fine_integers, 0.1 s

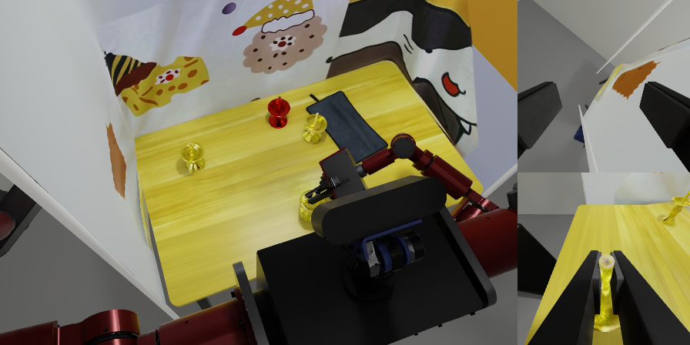R 315 -98 114, 0 85 -53, 100 0 0, 8. L 351 507 428, 58 1 -82, 49 -80 34, 78. Camera -89 196 1169, 44 -15 -88, -32 -95 0
31524,-9755,11397,-16132,-16056,-8922,763,35098,50693,42766,26813,9000,8573,7793

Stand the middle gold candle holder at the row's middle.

31444,-9758,10902,-16097,-16061,-8919,359,35098,50693,42766,26813,9000,8573,7717
